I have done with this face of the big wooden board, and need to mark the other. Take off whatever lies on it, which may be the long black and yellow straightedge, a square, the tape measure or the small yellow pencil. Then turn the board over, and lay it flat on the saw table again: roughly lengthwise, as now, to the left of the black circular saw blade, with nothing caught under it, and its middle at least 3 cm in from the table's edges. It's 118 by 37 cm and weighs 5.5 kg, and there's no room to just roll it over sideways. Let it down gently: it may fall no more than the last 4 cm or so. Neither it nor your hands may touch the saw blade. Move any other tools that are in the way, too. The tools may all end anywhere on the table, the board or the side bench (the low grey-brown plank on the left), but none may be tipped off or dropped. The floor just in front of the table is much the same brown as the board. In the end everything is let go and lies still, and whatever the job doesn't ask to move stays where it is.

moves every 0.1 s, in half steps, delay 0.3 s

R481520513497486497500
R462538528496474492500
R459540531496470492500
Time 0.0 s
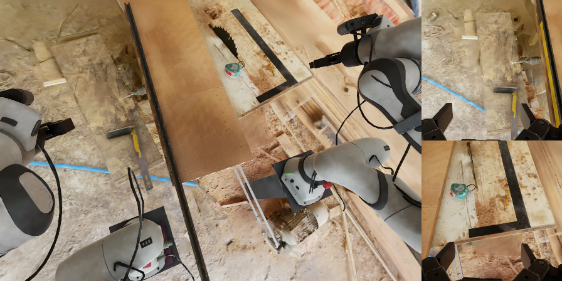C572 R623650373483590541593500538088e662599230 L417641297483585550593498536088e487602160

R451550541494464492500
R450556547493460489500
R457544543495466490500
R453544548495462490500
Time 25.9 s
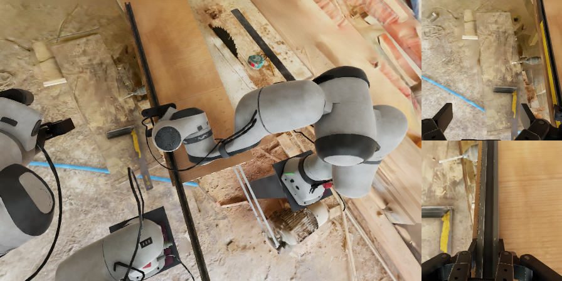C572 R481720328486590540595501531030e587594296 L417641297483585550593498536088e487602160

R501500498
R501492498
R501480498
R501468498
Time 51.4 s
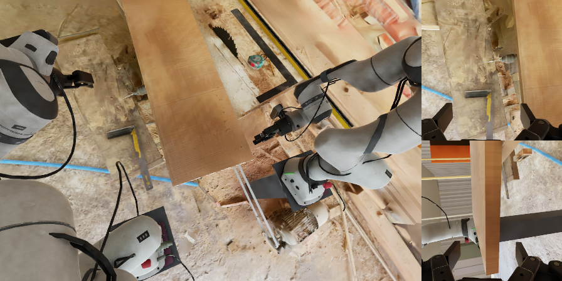C572 R582722317413523456524597503075e661589331 L424656336510592537594479526088e474575208

L550610681512506441500e355554675
L552604675517502440500e351574661
L549590672520496437500e348592643
L542574666523492434500e350606625
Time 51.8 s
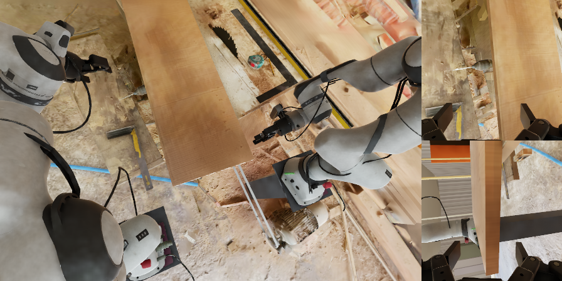C572 R582722317413523456524597504075e661589331 L433673359536586535587455521088e456575233

L530558660525486432500e355620610
L517546654527480433500e364628594
L503534645529476434500e373634578
L487526636528472437500e384638562
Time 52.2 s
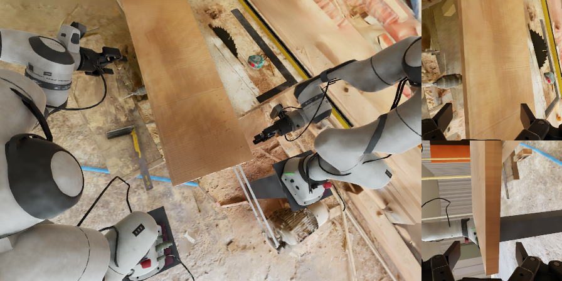C572 R582722317413523456524597504075e661589331 L442688381560569541568429518088e437586254

L471518625527470441500e397636549
L458510615524468445500e409632537
L447506603522468450500e422626528
L443504589520468456500e435614520
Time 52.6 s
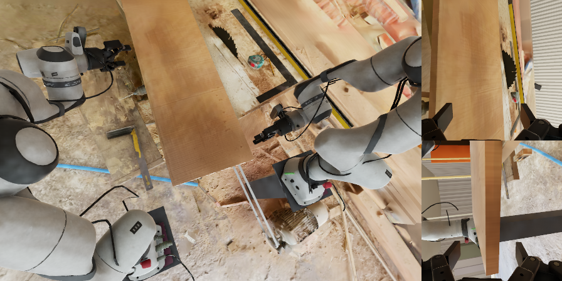C572 R582722317413523456524597504075e661589332 L445694398573541554540410515088e420603265

L441504576518470462500e448602513
L445502562514472469500e460586508
L453502550512476476500e471568506
L463498537509482484500e480546504
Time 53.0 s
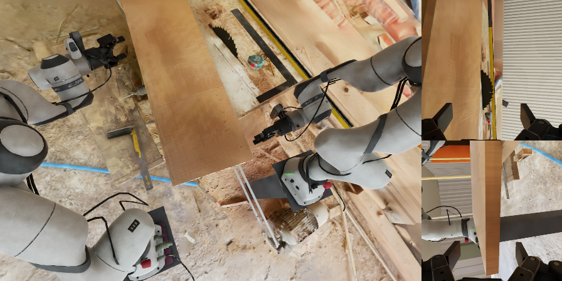C572 R582722317413523456524597503075e661589332 L439696411572518567514402511088e409619269

L475496526507488492500e491528503
L484494518503492497500
L490494513503494499500
L492494512503494499500
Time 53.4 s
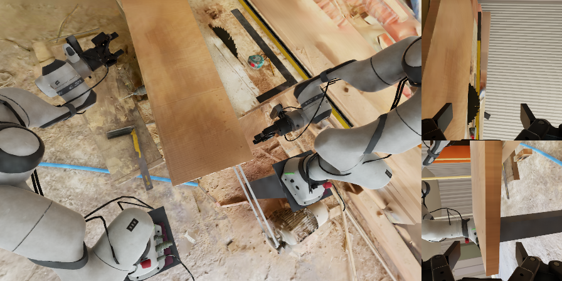C572 R582722317413523456524597503075e661589332 L434698416567506574501400507088e405628269

L493496510502494501500
L494498506
L496500505
L497502501
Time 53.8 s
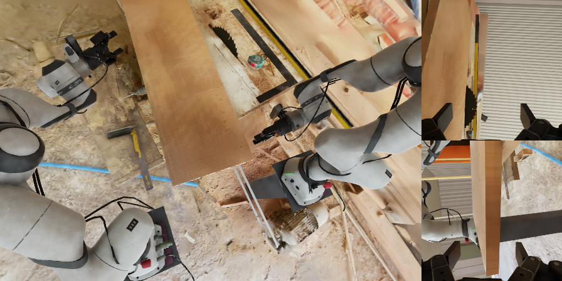C572 R582722317413523456524597503075e661589332 L433697418566504575499400506088e404630270

hold
hold
hold
hold
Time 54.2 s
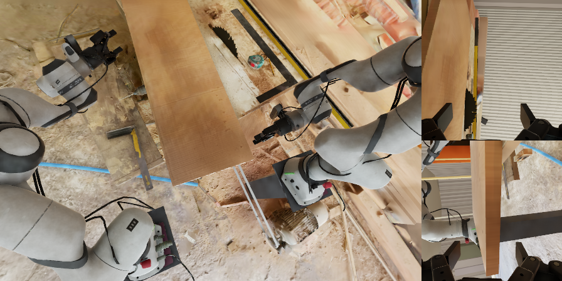C572 R582722317413523456524597503075e661589332 L432697418565504576500400505088e404630270

hold
R497504497499500504500 L503528499500500500486
R491506495498502508500 L504558499500500500486
R488510492496502511500 L506580500501500498489
R486512491495502515500 L506596502
